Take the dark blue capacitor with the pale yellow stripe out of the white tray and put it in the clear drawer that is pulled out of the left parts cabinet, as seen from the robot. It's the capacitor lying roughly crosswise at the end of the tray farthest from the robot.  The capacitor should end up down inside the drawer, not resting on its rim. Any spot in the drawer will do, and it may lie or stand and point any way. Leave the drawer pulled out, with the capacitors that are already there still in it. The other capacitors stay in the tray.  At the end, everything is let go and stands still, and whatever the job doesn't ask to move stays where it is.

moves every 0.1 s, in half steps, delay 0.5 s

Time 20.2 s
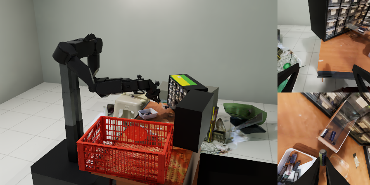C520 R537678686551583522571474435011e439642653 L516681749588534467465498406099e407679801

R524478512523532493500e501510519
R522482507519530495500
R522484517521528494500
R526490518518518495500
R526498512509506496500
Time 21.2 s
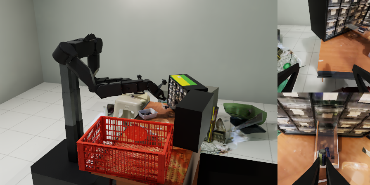C520 R547677692566573520530499405011e439648665 L516681749588534467465498406099e407679801

R519498488
R515496494
R512486498
R511480500
R510480498
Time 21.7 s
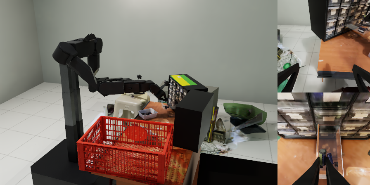C520 R551678692566572519527501404011e443645666 L516681749588534467465498406099e407679801

R510480498
R510480498
R508484499
R504494499
hold
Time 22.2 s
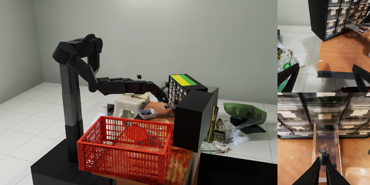C520 R552680691565573519526502404011e444643666 L516681749588534467465498406099e407679801

hold
hold
hold
R511512500499500503500
R517522500498500505500
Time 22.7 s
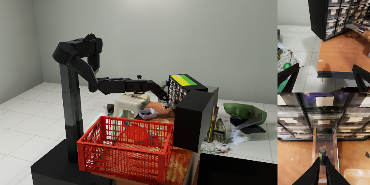C520 R553678691566572519526501404011e445641666 L516681749588534467465498406099e407679801

R516526502497500508500
R509526501498500505500
R503528501
R499526498
R502520499
R503510501e513478501
R503510501e513474501
R504514494
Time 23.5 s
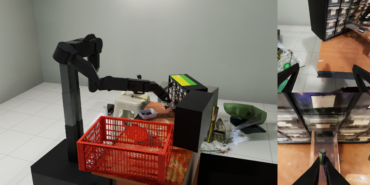C520 R557682692565574518526501403011e450635668 L516681749588534467465498406099e407679801

R501516487
R499510498
R500504504
hold
hold
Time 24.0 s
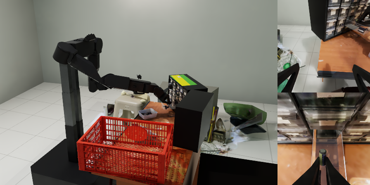C520 R558685692565574518526500404011e452632669 L516681749588534467465498406099e407679801

hold
hold
R500498500500500500514
R500498500500500500509
R500498500500500500505
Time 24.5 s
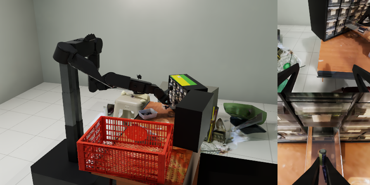C520 R558686692564575518526500403011e453630669 L516681749588534467465498406099e407679801

hold
hold
hold
R492482497
R483464496
R471438492503500492500
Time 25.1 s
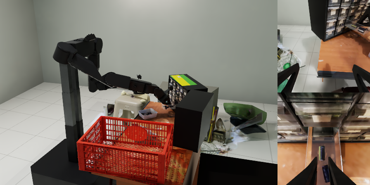C520 R558686692564575518526500403019e452631669 L516681749588534467465498406099e407679801

R452438480
R440434478504500494500
R436426477503500492500
R460448485503500490500
R486478490503500492500e481510477
R495502493e495500487
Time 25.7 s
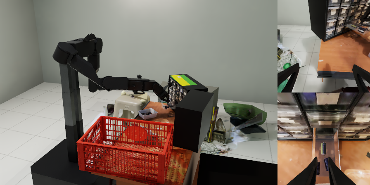C520 R552678691562577516526499404019e447637665 L516681749588534467465498406099e407679801

R494510485
R496508484
R497506486
R498504488
R499502492
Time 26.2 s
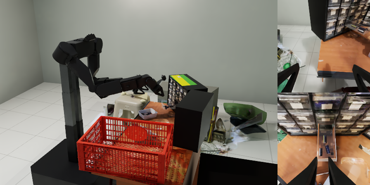C520 R544668690564574519527501404019e439646658 L516681749588534467465498406099e407679801

hold
hold
hold
hold
hold
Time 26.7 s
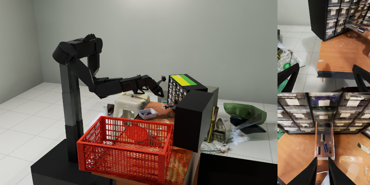C520 R544668688564575518527500404019e438646657 L516681749588534467465498406099e407679801

hold
hold
hold
hold
hold
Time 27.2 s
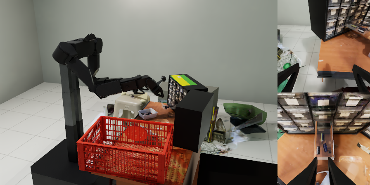C520 R544668688564575518526500404019e438646657 L516681749588534467465498406099e407679801

hold
hold
hold
hold
hold
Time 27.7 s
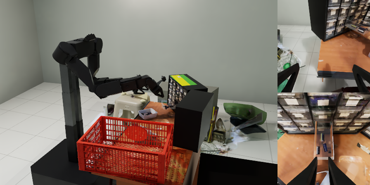C520 R544668688564575518526500404019e438646657 L516681749588534467465498406099e407679801

done
